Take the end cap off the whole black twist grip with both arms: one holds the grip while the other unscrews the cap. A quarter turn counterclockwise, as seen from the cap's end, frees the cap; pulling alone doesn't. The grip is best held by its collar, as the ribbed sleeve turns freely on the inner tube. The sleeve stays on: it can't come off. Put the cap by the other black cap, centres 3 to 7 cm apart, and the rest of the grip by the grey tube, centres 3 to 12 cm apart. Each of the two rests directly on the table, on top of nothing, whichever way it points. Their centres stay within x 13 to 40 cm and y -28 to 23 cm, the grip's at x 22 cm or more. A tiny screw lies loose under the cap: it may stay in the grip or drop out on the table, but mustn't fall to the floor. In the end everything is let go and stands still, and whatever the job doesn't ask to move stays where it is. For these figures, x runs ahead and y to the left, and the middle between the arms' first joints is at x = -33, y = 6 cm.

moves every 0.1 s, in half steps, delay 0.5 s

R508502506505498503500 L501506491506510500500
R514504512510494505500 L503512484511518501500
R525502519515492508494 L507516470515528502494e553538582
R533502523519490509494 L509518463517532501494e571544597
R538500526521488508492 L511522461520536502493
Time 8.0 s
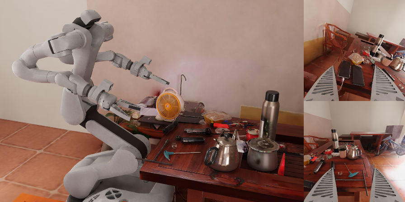C519 R480652632587537467464501407118e336614708 L527651758588536471481471406118e367612799

R539498523521488508500e602614437 L509520462520536502500
R541496525519488509493e628612426 L511518461520536502494
R543496522518488509500 L509520463521536502500
R543494522519488507493 L510520465521536500494e608512575
R537502518520490510500 L510520465519536500500
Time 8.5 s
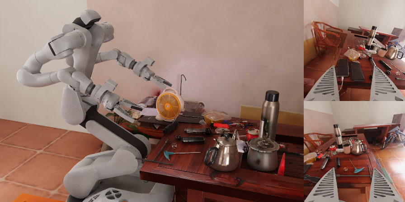C519 R485657637585549479470512405110e346627701 L528656753579543457460484410111e379619813

R536508520524488516494e546518299 L509522470521536502494
R536510522529486520500e541500286 L512522471521536502500
R540508519532484521493e537480279 L512520471521534502494
R538512515535484525495e536462281 L511522469521534502500
R538516513534484527493e537448298 L510520472521536502494e626446540
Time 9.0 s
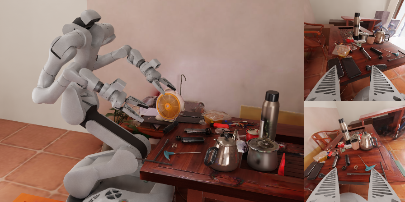C519 R493657644583555496478526406098e366646681 L530662743563553443434498425102e404625830

R538518507529486526495e538440327 L512520473521536502500e625434532
R539516498521490521493e538442373 L514518472523536499494
R537510503519490513495 L517516474522534497495
R535504512520490510493 L519512473520534498493
R536504514520490510495e541460437 L519510473521534500500
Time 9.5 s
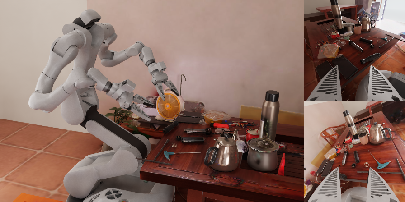C519 R502660655574563522486547413086e373644649 L531669735540567438412508452091e436617841

R538502513518490511493e544458440 L526506475520534498495
R537502509518490511495 L533502477520534496500
R539498511519492509493 L538496475519534494494
R540498513519490509495 L550488474518532492495
R538496515519490509493e567476473 L550482465516532491494
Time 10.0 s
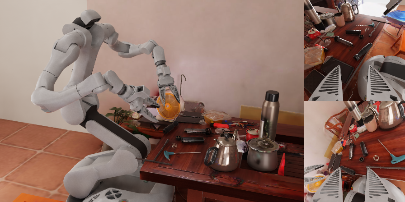C519 R509664661562566543487562423074e384634626 L531677727518580442402511484081e465602841

R542492514521490508496e570474476 L546482458515534493500
R541494510519490509493 L535490458513534496494
R540490508519492507495 L534490460513530496495
R532484509513494502500 L522490470508520498500
R524488511511496503500e539482492 L519492473506518498500e540468460
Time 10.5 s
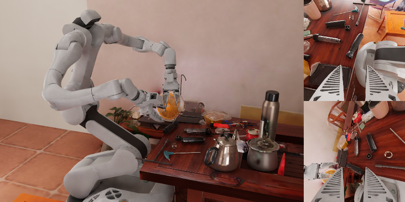C519 R516667668550562561486575435062e399629619 L532685722500590456402508517072e488594829

R519496513510496505500e534478489 L513504481510518499500e541464458
R524496497508498504500 L526488477507516496500
R519494500507496502500 L519492481505514496500
R512496505e520482491 L508498487504510499500
R510496505504498501494e512478486 L505500490504508499493e518468478
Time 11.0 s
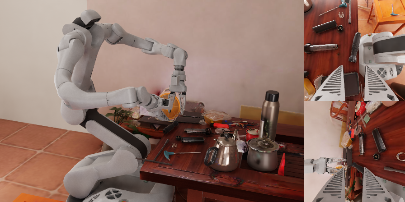C519 R522668673541556572485582445056e413627618 L534687716491594468408504539066e501593816

R515496493503500501494 L505504490506510498493e521462474
R515498495505498503500 L520490485503510497500
R511500503505496503500 L514494485504510499500
R508498504e510486493 L504500492502506499500
R503498503e496486487 L503498495e506484494
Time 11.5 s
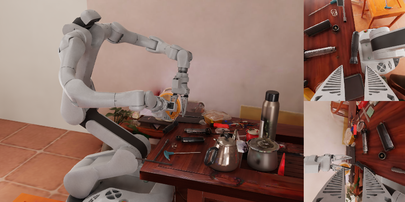C519 R524667674537553576485585449053e419624617 L535689713487596474412502548062e507589808

R507496489 Le503484497
R503498495 L508492498
L503496497
hold
hold
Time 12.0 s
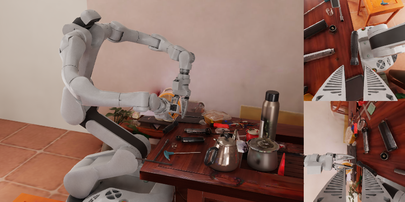C519 R526667674535551579484586452050e423621616 L537689712487596477415501553059e510585803

hold
L495508497
L492514494
L489518493
L489518493e508482487
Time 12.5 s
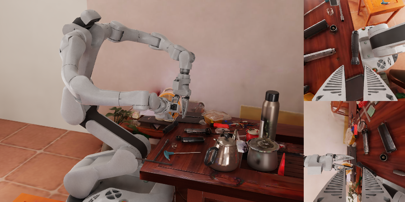C519 R526667674535551578484586451050e423621616 L538688711488596477415502553059e511583803

L490518495e510476484
L510498491
L505504494501500497494
L499514496502500499494
L501518497e505490488
L502518499e505486490
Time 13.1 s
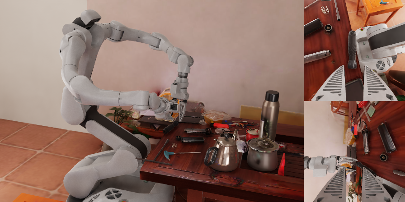C519 R526667674535551578484586451050e423621616 L535692710487596477415501553059e511583801

L508504493
L505504494499500498491
L499510496500500500491
L497512497500500500495
L497514497e503490491
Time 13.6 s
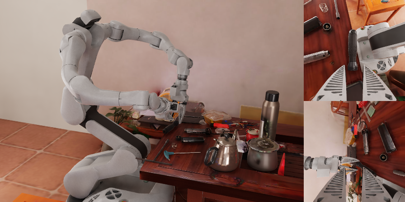C519 R526667674535551578484586451050e423621616 L534696709487597478415501553053e512581799

L497510499500500500460e504488492
L509494495499500498460
L506496498500500500469
L500498500500500500469
L498498501500500500469
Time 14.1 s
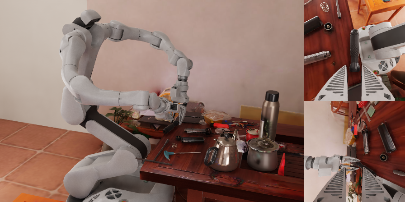C519 R526667674535551578484586451050e423621616 L534699708487597478415501553038e513580798

hold
hold
hold
hold
L505488496493500504490
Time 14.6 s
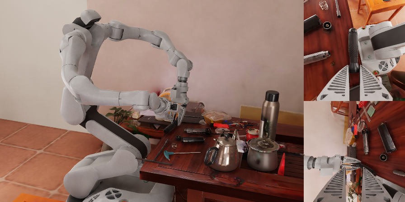C519 R526667674535551578484586451050e423621616 L535698708488597477415502553032e513579798

L513476494487498506490
L520476491478496511490
L520486490471496515490
L520492491470496518490
L518494492470496518490
L511500496482498510490
L510500497482498510490
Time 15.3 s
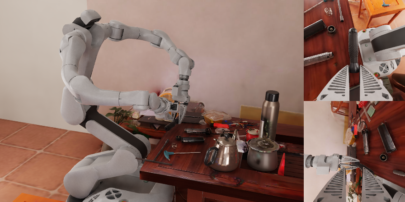C519 R526667674535551578484586451050e423621616 L537694706484593468414503552032e512580800

L512488490473498515490
L511484494475498514490
L503482497478498511490
L499488496487498506490
Le503494495
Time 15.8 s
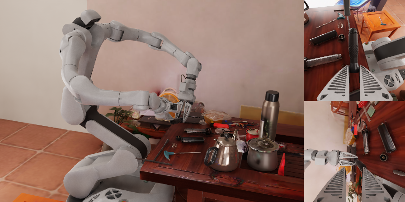C519 R526667674535551578484586451050e423621616 L541691703474581448412503548032e510584804

Le505490494
L510492497
L508494498
L503498497
hold
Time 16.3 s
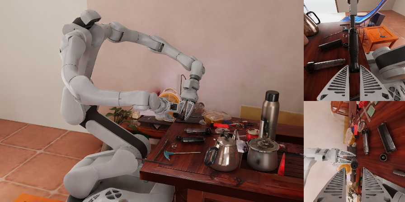C519 R526667674535551578484586451050e423621616 L542688702468570436411502546032e510588803

hold
hold
hold
hold
hold
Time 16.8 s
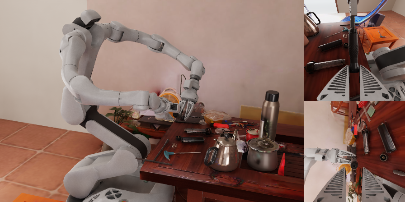C519 R526667674535551578484586451050e423621616 L543687702469570436411503546032e510587803

R508508512
R515516522501502497500
R514516525
R508512525e499494496
R507510521e501488491
R514500506
R511500507
R505504509
R505506509500500500489
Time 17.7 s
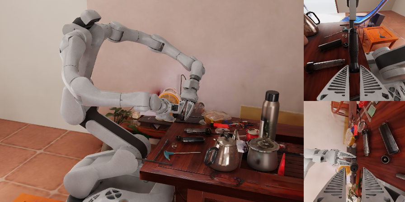C519 R528671679536551578484586452050e423622617 L543687702469570436411503546031e510587803

R506506511500500500489e504490492
R506506513500500500495e503488491
R511494503
R506492505502500499461
R501496504502500499461
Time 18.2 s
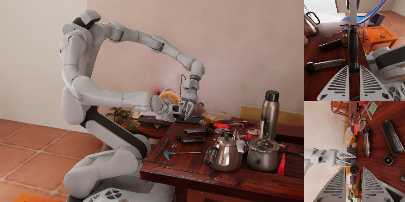C519 R530672680537551578484586452044e423621616 L543687702469570436411503546031e510587803

R501496504502500499472
R501496504503500501472
R501496504503500501472
R501496502
R499498503
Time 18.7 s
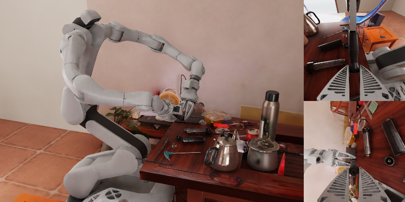C519 R531673682537551578484586451028e424620616 L543687702469570436411503546031e510587803

hold
hold
hold
R501498502484480469490
R501498502468460439490
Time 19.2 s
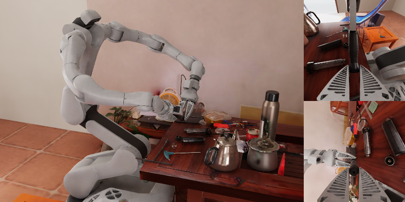C519 R531673682537551578484586452028e423620615 L543687702469570436411503546031e510587803

R497498503461450422490
R497498503458444415490
R494496502455440409490 L496498499
R494494502452438406490 L496498499
R494494502455442409490 L496498499
R496496501460448420490e471512503 L496498499
R498498501465454427490e482520510
R499500503465454427490
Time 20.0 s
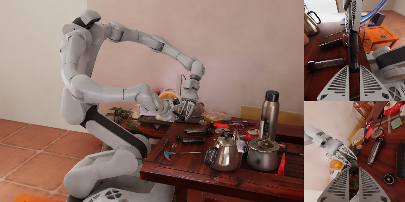C519 R533674681538552577545562436028e420620614 L544688702470570436411503545031e510587803

R497498497480474458490
R496494493496492487490 L497498497
R493492483
R491488480
R494492481
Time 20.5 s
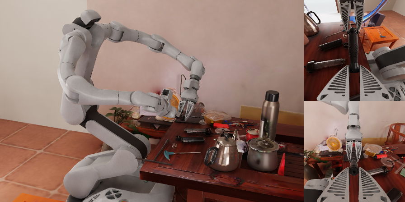C519 R534672680540552576591484463028e414620613 L543688703470570436411503546031e510587803

R491490478
R487484471
R491490478
R497500490
R499502496
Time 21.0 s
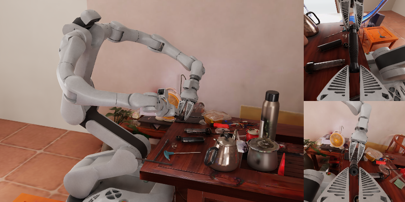C519 R532670678540551576592481465028e412620612 L543687702469570436411503546031e510587803

hold
hold
hold
hold
hold
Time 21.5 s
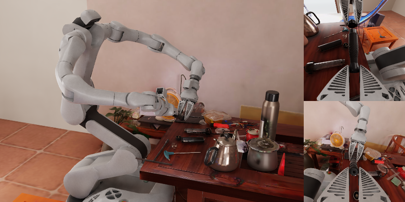C519 R531668675540551576592481465028e411618611 L543687702469570436411503546031e510586804

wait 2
L501500502503490503490
L503500501506480505490
L502502506509470508490
L502502508512464511490
R503506501493502504490 L502502512512464511490
R505512503488502508490 L501502510512464511490
R508514506483504512490 L503500510510462512490
R510518505478504515490 L503500510509462510490
R511518509476502516490 L499504511511464509490
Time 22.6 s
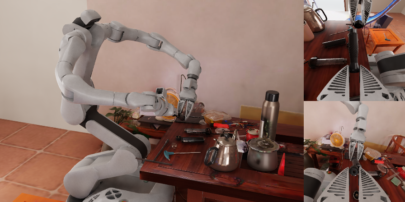C519 R531668674540551576592481465028e411618611 L544687702478572434404497528031e507584809

R514514510478502515490 L495506512512464511490
R514514510478504515490 L497506511512464511490
R512514511476504516490 L497506511512464511490
R512514513475502514490 L495506510512464511490
R515512514475502514490 L495508510512464511490e495516504
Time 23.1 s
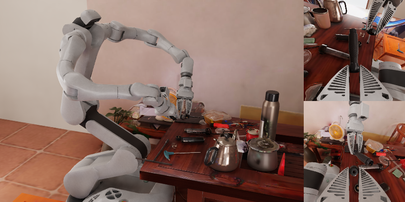C519 R531675673535568564592486465028e416616610 L546686703494576435401487494031e504580817

R515512514478502515490 L495508510512466511490e498520501
R516510512478502515490 L483520512513466515490
R518514509475504514490 L488512510512466513490
R516514512475504514490 L495506506510466512490
R514514512478504515490e577460539 L497506503510466512490
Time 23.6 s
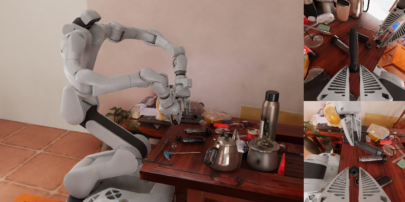C519 R533682673525585546593492463028e430613614 L549685704509581442411481459031e502580819

R518516511477502514490e575454544 L503506501509464510490
R523514507483502507490 L503512501510468512490
R519518513489502506490 L501518502510472512490
R506516506495500504490 L504510499506484506490
R502512508 L503514497504494505490
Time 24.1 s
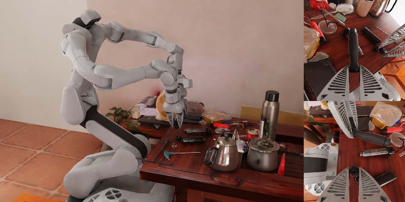C519 R534690674511597523592499461028e447608623 L547688707516588456434477429031e503583817

R501516504e504492499 L503522501504496507490
R499520504e504492499 L499524503504498507490
R506508505 L496520501504498507490
R504508505 L496516501504498505490
R498506507 L498510501
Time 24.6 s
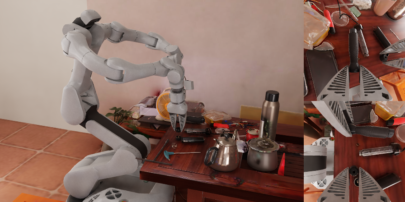C519 R537693675508598517592500460028e456605629 L547691708516592464448477418031e506585813

R495508506 L498510501e506488492
R495512506 L497512503e506488492
R495514506 L510502497
R495514506 L508506500
R497512505 L504508501
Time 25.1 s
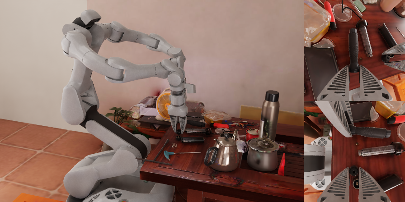C519 R538697675508598516592499460028e456605629 L546696708512594467451477416031e507586809

R497508505e504492499 L503508501
R497504505e503490497 L501506502
R503494503 L501504502
R501496504 L501504502
R499498504 L501504502
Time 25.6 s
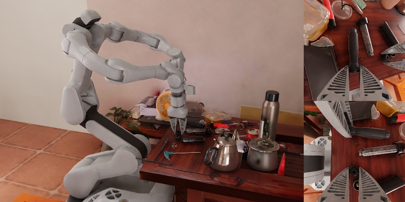C519 R537700675508598517592500460028e456605630 L547697708512594467451477416031e508585808

hold
hold
hold
hold
R500500500500500500514 L500500500500500500515
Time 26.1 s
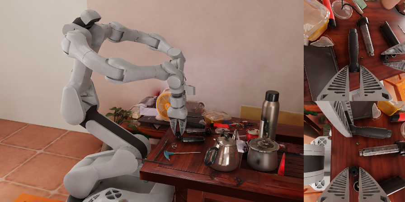C519 R537699675508598517592499461028e456605630 L547698708513594467451477416031e508585808

R500500500500500500514 L500498500500500500515
R500498500500500500513 L500498500500500500514
R500496500 L501496502
R497484497 L497484505
R496472493 L496472508
R490450482 L495448516e495462518
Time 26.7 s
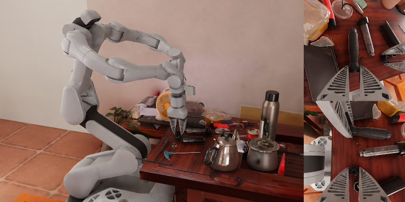C519 R537699676508598517592500461037e456604629 L547698708513594467451477416041e508585808

R486430477 L493430523e491452526
R485426473499502498507 L501424523499500498506
R485432473499502498507 L498432521500502500506
R488454481500502500505e492460475 L495454516500502500505
R494468487e496464482 L497470511
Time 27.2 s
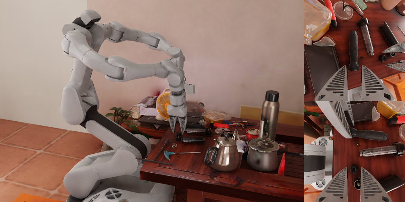C519 R535692674507598517592500461039e455600626 L545692711512594467451477416044e507581811

R503480489 L495484506
R504492492 L498492501e501486497
L497496499e503488497
L503490495
L501492497
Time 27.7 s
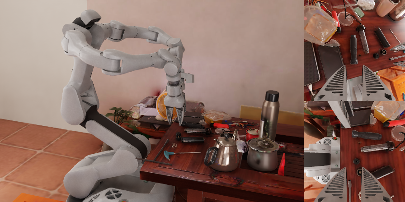C519 R532681671507598517592500460046e454594621 L545680715513594467451477416049e505575816

L499494498
hold
hold
hold
hold
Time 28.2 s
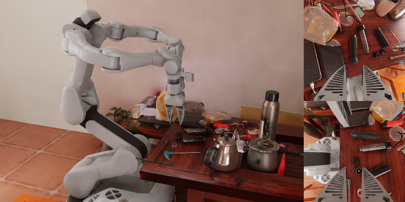C519 R532680670508598517592499460046e454592620 L545680715513594467451477416049e505573816

hold
hold
hold
hold
hold
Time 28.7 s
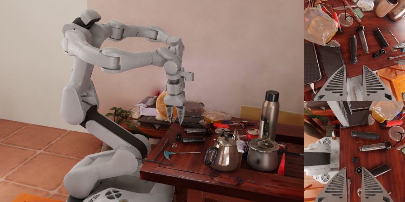C519 R532680670508598517592499460046e454592620 L545679715512594467451477416050e505573816

hold
hold
hold
hold
hold
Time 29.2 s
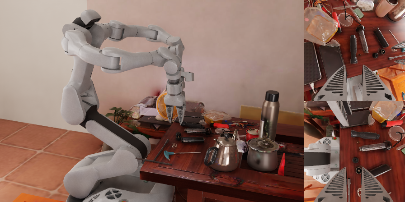C519 R532680670508598517592499460046e454592620 L545679715512594467451477416050e505573816

hold
hold
hold
hold
hold
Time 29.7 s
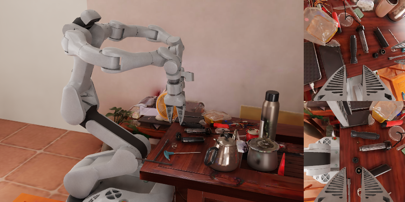C519 R532680670508598517592499460046e454592620 L545679715512594467451477416050e505573816

done
